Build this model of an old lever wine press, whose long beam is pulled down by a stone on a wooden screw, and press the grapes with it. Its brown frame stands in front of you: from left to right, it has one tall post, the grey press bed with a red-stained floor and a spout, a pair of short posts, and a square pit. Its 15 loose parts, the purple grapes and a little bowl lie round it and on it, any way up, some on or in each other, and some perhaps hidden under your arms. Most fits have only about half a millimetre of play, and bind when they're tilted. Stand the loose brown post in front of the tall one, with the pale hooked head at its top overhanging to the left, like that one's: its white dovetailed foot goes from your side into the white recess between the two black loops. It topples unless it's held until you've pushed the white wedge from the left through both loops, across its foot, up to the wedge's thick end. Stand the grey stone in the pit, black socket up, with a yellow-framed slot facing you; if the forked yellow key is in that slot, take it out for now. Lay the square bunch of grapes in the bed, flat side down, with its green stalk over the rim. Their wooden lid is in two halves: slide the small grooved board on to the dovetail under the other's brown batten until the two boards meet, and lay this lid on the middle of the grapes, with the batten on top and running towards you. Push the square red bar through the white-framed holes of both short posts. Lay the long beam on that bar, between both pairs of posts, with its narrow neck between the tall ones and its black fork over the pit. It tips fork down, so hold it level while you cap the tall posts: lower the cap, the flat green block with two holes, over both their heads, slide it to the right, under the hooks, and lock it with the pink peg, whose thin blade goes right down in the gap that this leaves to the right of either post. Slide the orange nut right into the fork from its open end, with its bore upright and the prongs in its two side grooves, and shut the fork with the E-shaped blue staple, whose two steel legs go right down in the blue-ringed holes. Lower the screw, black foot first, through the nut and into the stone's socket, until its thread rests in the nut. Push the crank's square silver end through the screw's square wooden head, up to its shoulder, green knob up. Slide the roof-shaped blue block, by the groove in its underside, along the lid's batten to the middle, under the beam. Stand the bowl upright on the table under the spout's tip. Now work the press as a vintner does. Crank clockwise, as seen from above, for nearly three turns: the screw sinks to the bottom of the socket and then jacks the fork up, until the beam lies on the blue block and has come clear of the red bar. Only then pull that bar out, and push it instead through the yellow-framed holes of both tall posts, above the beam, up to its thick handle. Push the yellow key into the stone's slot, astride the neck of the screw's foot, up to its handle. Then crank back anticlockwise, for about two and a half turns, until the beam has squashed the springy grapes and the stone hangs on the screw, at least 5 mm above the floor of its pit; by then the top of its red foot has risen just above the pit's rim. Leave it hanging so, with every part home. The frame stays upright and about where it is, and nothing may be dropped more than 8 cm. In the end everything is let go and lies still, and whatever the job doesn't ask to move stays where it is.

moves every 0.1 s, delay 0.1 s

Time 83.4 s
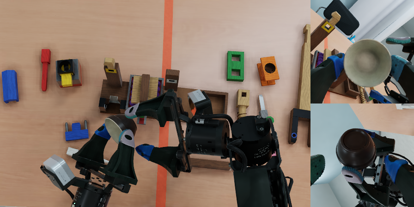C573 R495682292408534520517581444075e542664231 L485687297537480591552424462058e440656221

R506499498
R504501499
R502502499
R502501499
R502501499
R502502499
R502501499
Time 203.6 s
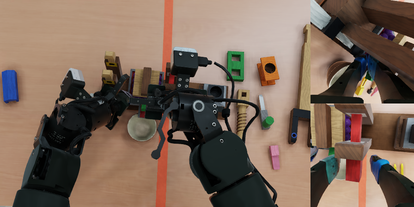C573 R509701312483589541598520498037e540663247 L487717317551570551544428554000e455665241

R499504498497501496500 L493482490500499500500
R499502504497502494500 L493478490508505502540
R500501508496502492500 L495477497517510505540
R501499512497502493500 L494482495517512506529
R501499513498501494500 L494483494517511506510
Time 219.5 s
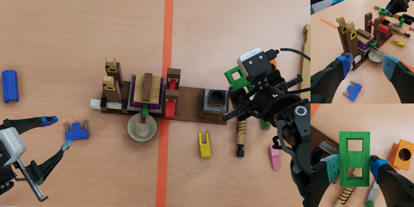C573 R545704321466573559586498551036e570655242 L461684296581526553555498417040e414631227

R491496473505481501490
R491498472505481501490
R490499472505482501490 Le497496505
R490501472505482501490 Le497496505
R489502472505482501490
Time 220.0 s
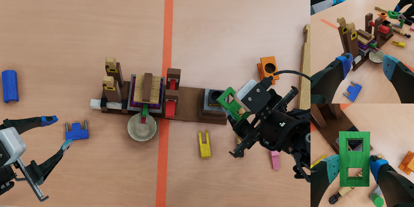C573 R540703307446566552563490577036e577649235 L461684296581526553555498417040e414632228

R491503474504483501490 L513508498502505500514
R492504476503485501490 L525516496504510500514
R495504482503489501490 L526517496503510499509
R494505482503489500490e508491504 L525517497504510499500
R492505481503487500490e508492506 L527519496505511500500
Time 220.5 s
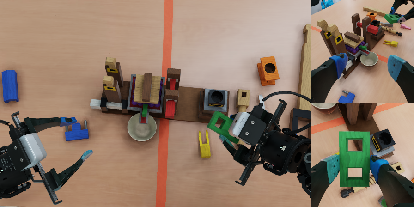C573 R536704297433561542542485589036e581646233 L472689294588523542542504409054e418639231

R494504485503488500490 L524518496503510500500e509517515
R493504488504489501490 L524517497503511501500e509515518
R492505488505488501490 L527520496505513502500
R493505490504490501490 L525517496504510500500
R491506490504490501490 L524518496504510500500
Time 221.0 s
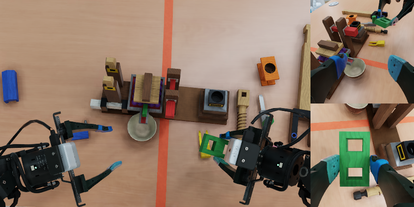C573 R533707290426559531523479595036e582644234 L485697292594521526525510404054e424648237

R488507489505488501490 L526521495505512501500
R488507489504489502490 L524518496504510501500
R486509494503491501490 L524518496504511501500
R484511497503493501490 L524519496504512501500
R482509499503494502490 L523517497504510501500
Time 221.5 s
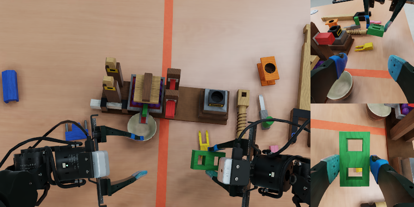C573 R527711285420557521505472596036e580647237 L500706289598520507503518402054e433656245

R489506500501496501490 L512511498502506501500
R495502502 L510508498501504501500
R499499502 L511507499501503501500
R499499501 L513506498502503501500
R498499501 L509506499502503501500
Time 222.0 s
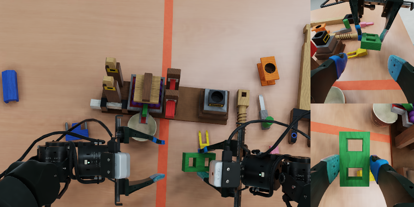C573 R525713285419556519502471596036e578649239 L507710288598520500496521402054e440659250

R498499501 L506505499
L505504499
L506504498501502501500
L506505498501503501500
L506504500
